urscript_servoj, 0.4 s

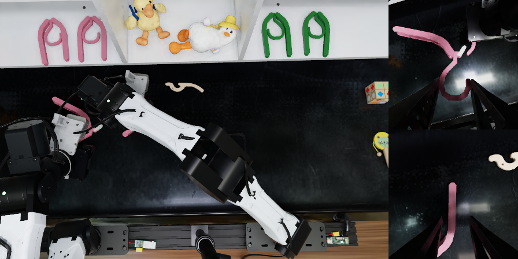R joints 55 139 116 -59 18 61, 336 127 34, 31 -7 -95, -15 -99 2, 40. L joints 7 49 43 -55 12 20, 214 237 151, 48 -15 -86, -29 -96 0, 46. Camera 67 -9 891, 24 -2 -97, -2 -100 1
servoj([0.9553, 2.4294, 2.0203, -1.0210, 0.3074, 1.0674]) # right
rq_move(145) # right
servoj([0.1136, 0.8553, 0.7469, -0.9618, 0.2030, 0.3537]) # left
rq_move(127) # left

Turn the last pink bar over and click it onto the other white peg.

servoj([0.9543, 2.4625, 2.0303, -0.9829, 0.3067, 1.0652]) # right
rq_move(144) # right
rq_move(255) # left
